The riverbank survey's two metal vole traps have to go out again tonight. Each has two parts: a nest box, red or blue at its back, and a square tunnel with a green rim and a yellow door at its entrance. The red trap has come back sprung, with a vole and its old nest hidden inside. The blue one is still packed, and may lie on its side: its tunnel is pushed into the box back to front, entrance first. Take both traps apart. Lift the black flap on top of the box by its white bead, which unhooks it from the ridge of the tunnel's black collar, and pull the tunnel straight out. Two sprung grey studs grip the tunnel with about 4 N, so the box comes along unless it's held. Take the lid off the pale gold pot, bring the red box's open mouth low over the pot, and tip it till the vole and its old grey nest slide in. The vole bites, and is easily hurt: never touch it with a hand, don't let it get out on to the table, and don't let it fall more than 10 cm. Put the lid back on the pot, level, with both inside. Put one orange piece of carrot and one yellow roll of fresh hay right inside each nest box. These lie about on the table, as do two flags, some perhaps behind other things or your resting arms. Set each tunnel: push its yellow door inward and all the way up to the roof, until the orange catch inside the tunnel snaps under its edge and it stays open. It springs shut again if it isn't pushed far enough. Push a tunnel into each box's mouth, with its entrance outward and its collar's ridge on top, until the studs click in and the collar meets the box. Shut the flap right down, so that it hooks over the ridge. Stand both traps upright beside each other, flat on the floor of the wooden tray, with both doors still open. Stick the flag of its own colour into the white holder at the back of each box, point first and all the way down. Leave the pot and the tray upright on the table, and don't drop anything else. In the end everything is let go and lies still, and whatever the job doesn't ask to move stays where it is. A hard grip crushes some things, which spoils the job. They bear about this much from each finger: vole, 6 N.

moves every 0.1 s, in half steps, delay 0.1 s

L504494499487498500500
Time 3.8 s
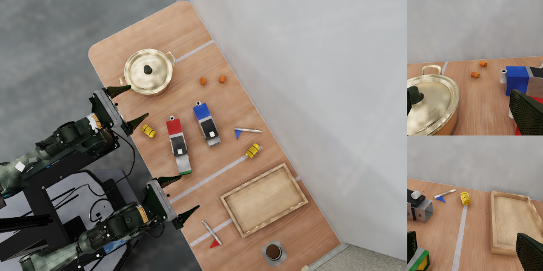C578 R489742254582538544552484416100 L449736326580527553552511415100

R500498500 L506488498477496500500
R502496501 L516476499456492500493
R502492501 L525464499439488499493
R502490501 L535460500427482500492
R505486503 L542464502423478501495
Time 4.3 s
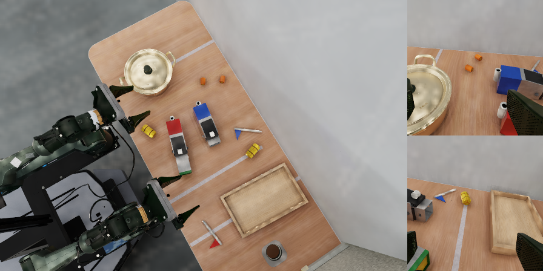C578 R489742254581538544552484416100 L451733326577542548555493417093

R505484503 L553472503424472505492
R505484503 L559478504425470507494
R505482503 L568486505428464511492
R507482502500500500500 L573492506431462514495
R507482504 L580504502434460515492
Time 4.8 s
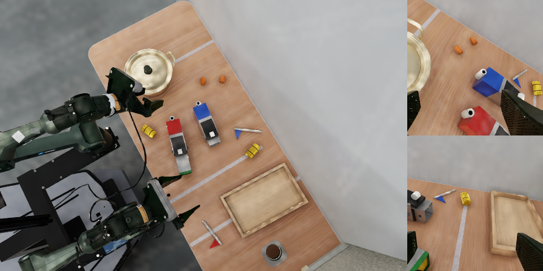C578 R490741254581539543552484416100 L462729327566567534571459443081

R507482504 L582512501435458519494
R507480502 L586524496438456522493
R507480502 L587534491438454524495
R507480504 L588548487443452527500
R507480504 L589554484446450528500
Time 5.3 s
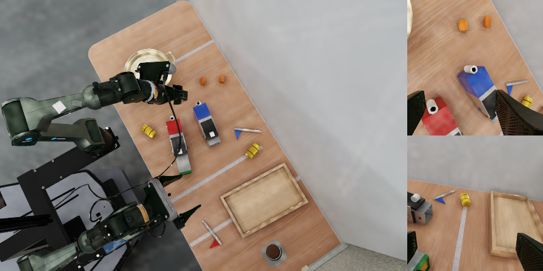C578 R490740255581540543552485416100 L480734329544588517590457487070

R509480504 L586566479451448533500
R509478504 L583574476454448534500
R507480504501500498500 L564566475463456531500
R507482504 L547556476472464525500
R505484503 L524530483484480515500
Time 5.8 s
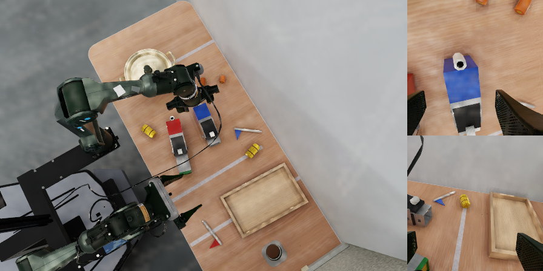C578 R491738255581541543552485416100 L496749326520598500594481529070

R505486503 L511512488492490509500
R505488503 L504500491497496503500
R505488503 L502496493
R504490501 L502498493
R502492501 L502498493
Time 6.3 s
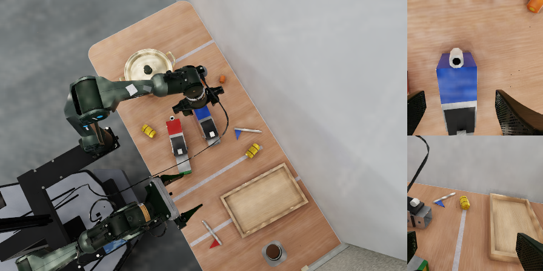C578 R491737255581540543552485416100 L498752325516599497592486536070

L503496495
L501498496
hold
hold
hold
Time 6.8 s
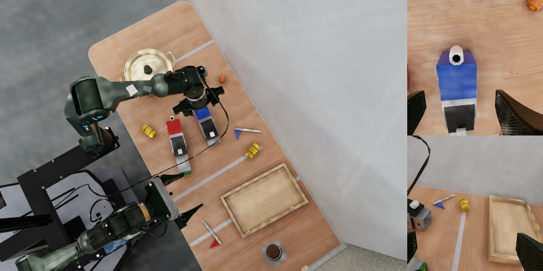C578 R492736255581539543552485416100 L499751324516599496592486536070

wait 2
L499514498497500505500
L499526498496500507500
L501548496495500512500
L503562495494500514500
L503568495495500512500
L505564496496500509500
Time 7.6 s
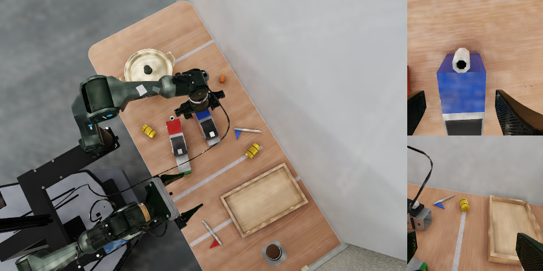C578 R492736255581539543552485416100 L498760323508599493593496537070

L508552498
L504544499
L501532498
L499524498
L498514499
